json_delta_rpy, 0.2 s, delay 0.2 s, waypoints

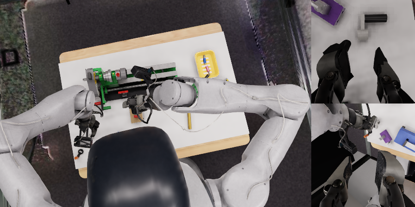R 321 15 292, 10 68 -73, -14 -71 -69, 34. L 284 215 64, -40 11 -91, 30 95 -2, 29. Camera 155 -49 1361, 14 -3 -99, -20 -98 0

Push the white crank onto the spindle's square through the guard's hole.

{"right": {"position": {"x": -11.6, "y": -5.5, "z": 6.2}, "rotation": {"roll": -1.6, "pitch": -1.5, "yaw": 4.5}}, "left": {"position": {"x": -4.2, "y": 1.6, "z": -9.7}, "rotation": {"roll": 0.0, "pitch": 0.2, "yaw": 0.2}, "grip": 0.25}}
